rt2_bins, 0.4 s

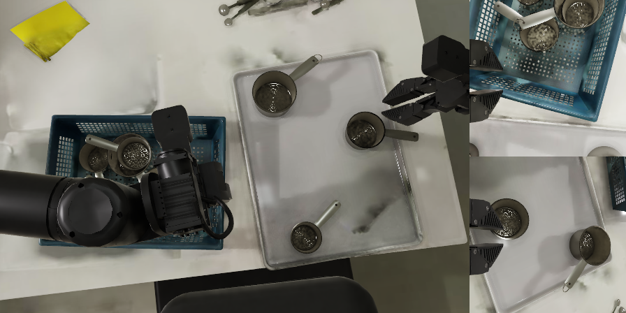R 372 -293 98, 8 44 -89, 96 -27 -4, 19. L 242 61 118, -2 1 -100, 11 -99 -1, 26. Camera 163 -6 862, 20 1 -98, -12 -99 -4

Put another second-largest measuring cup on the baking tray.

0 128 128 128 128 128 128 208 140 153 133 136 101 122 190
